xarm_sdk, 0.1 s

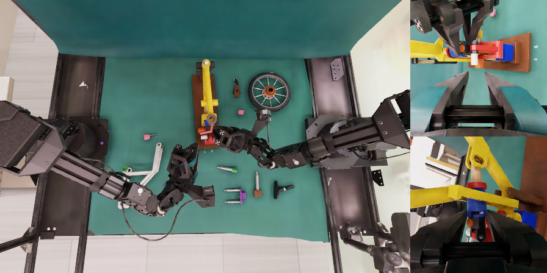R 23 -7 153, 52 79 -33, 21 -49 -85, 27. L -46 41 163, 77 -45 -46, -52 -3 -85, 22. Camera -150 25 793, 22 -2 -97, 0 -100 2
right.set_servo_cartesian([22.9, -6.6, 152.9, -111.1, -24.7, -24.3])
right.set_gripper_position(376)
left.set_servo_cartesian([-45.7, 40.7, 162.6, -118.2, -14.8, -112.3])
left.set_gripper_position(310)

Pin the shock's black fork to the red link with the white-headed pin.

right.set_servo_cartesian([24.9, -6.5, 155.2, -110.7, -24.5, -24.7])
right.set_gripper_position(0)
left.set_servo_cartesian([-45.7, 40.7, 162.6, -118.2, -14.9, -112.3])
left.set_gripper_position(318)
